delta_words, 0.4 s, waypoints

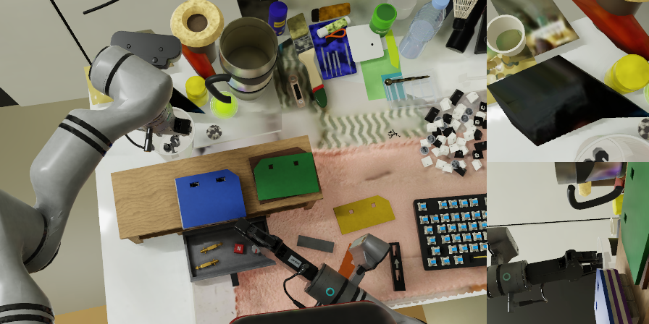R 2 875 132, -82 -5 57, -6 100 0, 29. L -131 886 304, 1 99 14, 99 1 -11, 25. Camera 989, 0 96 27, 100 0 0

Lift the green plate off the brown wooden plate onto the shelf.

R right 42 up 15 away 9 tipaway 13 ccw 1 tipright 20 open 1 L left 3 up 51 near 16 tipaway 3 cw 6 tipright 2 open 2
